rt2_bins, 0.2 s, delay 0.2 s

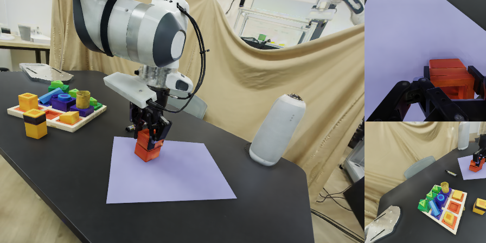R 488 -48 63, 0 0 -100, 10 99 0, 55. Camera 147 -323 347, 81 42 -41, 54 -80 25

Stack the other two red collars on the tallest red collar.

0 127 128 128 128 127 129 34
